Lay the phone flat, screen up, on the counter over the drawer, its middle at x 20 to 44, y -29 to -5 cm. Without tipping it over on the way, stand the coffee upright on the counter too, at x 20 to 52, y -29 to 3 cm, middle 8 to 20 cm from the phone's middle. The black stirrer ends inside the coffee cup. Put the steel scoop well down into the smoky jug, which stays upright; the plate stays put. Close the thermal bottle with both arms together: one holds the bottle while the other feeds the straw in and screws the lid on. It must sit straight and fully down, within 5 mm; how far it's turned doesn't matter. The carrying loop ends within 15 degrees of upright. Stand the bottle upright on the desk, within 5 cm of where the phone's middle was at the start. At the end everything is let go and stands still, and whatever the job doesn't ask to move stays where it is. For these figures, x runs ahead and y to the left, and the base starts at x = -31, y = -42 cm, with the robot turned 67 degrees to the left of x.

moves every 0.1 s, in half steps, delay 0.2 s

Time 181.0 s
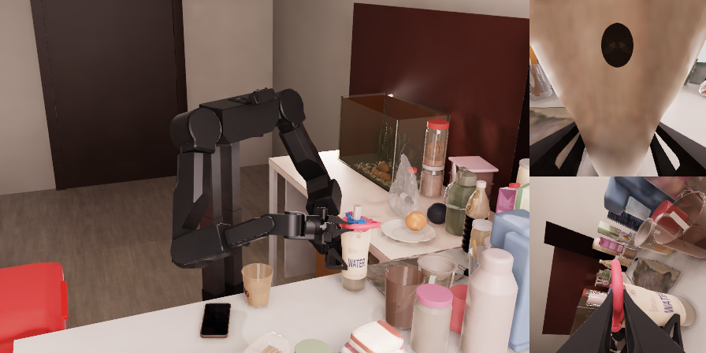C519 R559657605598512519496592462013e440676605 L567694616545501411411500455076e561679730

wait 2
R500496503493500498490
R501490504486500497490
R501486507476500498490
R501480510468498497490
R501480510465498497490
R502484511463498499490
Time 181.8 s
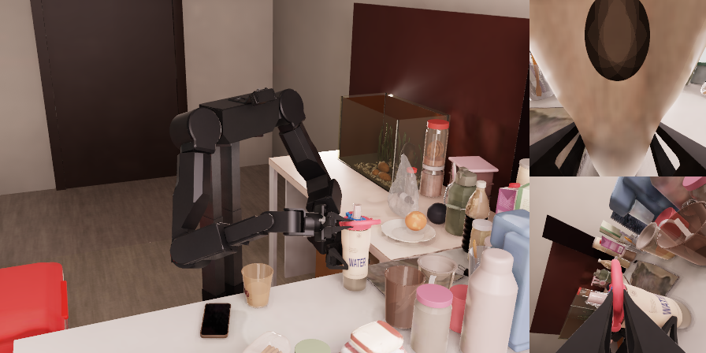C519 R559656606598511517498587451013e440676604 L568694616546500411411500454076e561679731

R502484511463498499490
R502486514465498497490
R502488514465498497490
R502488517466498499490
